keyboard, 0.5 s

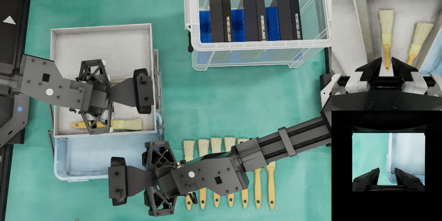R -59 738 -20, -39 92 -2, -7 -1 100, 39. L -162 698 162, -4 98 21, 10 21 -97, 24. Camera 799, -2 98 18, 100 2 0

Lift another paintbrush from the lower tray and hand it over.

R> f1 L> x1
